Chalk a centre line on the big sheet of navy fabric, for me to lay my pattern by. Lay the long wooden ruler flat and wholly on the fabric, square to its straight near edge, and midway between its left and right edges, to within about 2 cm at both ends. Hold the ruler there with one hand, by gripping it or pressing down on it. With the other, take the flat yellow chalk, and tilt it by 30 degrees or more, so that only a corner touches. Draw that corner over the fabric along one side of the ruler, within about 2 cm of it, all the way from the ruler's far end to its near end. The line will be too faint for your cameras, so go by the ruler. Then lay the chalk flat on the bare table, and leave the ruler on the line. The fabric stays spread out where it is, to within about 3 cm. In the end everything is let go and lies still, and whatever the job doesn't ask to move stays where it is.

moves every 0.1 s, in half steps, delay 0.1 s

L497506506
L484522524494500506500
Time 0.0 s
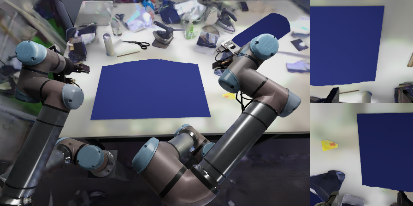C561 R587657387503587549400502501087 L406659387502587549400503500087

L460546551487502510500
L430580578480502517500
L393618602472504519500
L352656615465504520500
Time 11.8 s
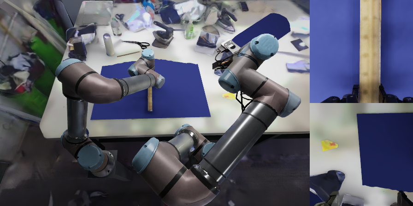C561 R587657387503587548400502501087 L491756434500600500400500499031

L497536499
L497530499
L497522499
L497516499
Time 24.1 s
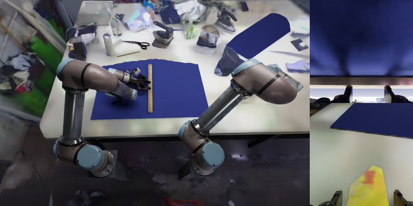C561 R643762411432570480472500596078 L491757434587549501499499600050

R496508500499498498492 L497508499
R496506500500500500492 L497508499
R497504499500500500493 L497508499
R497502499500500500494 L497508499
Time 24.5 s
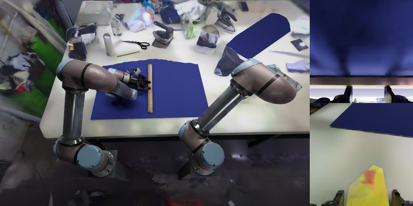C561 R642763411432571480471500596072 L491757434587549501499499600050

R498502501500500500493 L497508499
R500500500500500500493 L497508499
R502496499500500500490 L497508499
R502490499500500500491 L497508499
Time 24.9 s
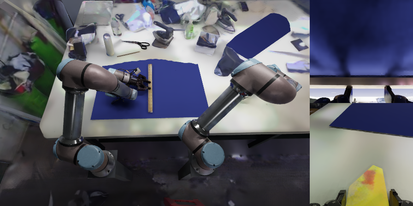C561 R642763411432571480472500596067 L491757434587549501499499600050

R503490501500500500488 L497508499
R503490501500500500490 L497508499
R503492501500500500490 L497508499
R503494501502500499490 L497508499
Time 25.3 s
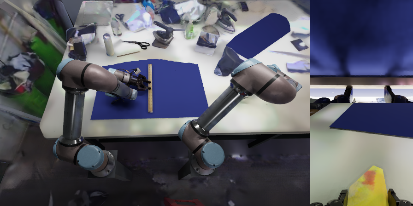C561 R642762411432570480472500596063 L491757434587549501499499600050

R503484501 L497508499
R503474501 L497508499
R503464501 L497508499
R502458499 L497508499
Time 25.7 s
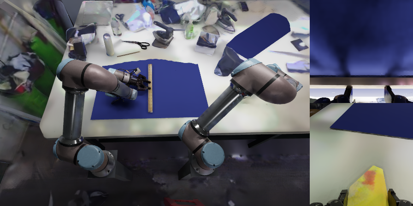C561 R642761411432571480472500596063 L491757434587549501499499600050

R503452501 L497508499
R503462501 L497508499
R503462501 L497508499
R501460502 L497508499
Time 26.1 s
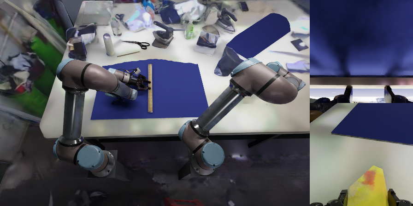C561 R642756411432571480472500596063 L491757434587549501499499600050

R500456500 L497508499
R500466500 L497508499
R500466500 L497508499
R500468500 L497508499
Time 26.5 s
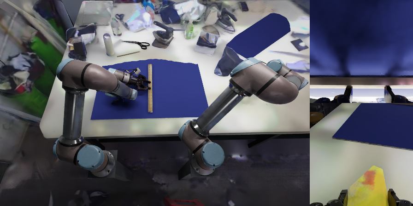C561 R642751411432571480472500596063 L491757434587549501499499600050

R500476500 L497508499
R503484501 L497508499
R503490501 L497508499
R503494501 L497508499
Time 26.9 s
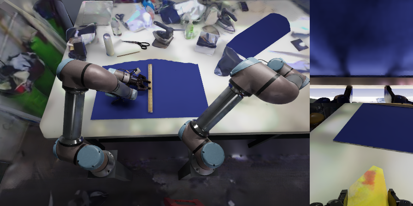C561 R642748411432571480472500596063 L491757434587549501499499600050

R500496500 L497508499
R500498500 L497508499
L497508499
L497508499
L497508499
L497508499
L497508499
L497508499
L497508499
R499502503 L497508499
R494502510496500498490 L497508499
R486504524493500492490 L497508499
R476504542488502488490 L497508499
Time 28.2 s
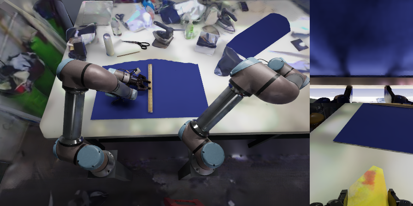C561 R642748412432571480472500596063 L491757434587549501499499600050

R465508560484502481490 L497508499
R452510577481504476490 L497508499
R439510594478506471490 L497508499
R423510610477508465490 L497508499
